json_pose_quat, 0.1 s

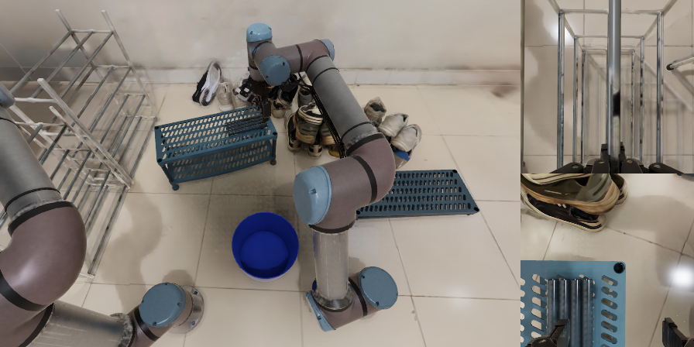R 629 -18 341, 0 -1 -100, -97 -23 0, 87. L 345 754 422, 0 0 -100, 11 99 0, 8. Camera -96 24 1000, 56 -2 -83, -7 -100 -2
{"right": {"position": [0.629, -0.018, 0.341], "rotation": [0.002, 0.783, -0.622, 0.003], "gripper": 0.087}, "left": {"position": [0.345, 0.754, 0.422], "rotation": [0.001, 0.055, 0.998, 0.002], "gripper": 0.008}}

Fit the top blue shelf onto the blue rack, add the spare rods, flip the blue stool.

{"right": {"gripper": 0.088}, "left": {"position": [0.343, 0.753, 0.414], "rotation": [0.000, 0.054, 0.999, 0.001], "gripper": 0.000}}
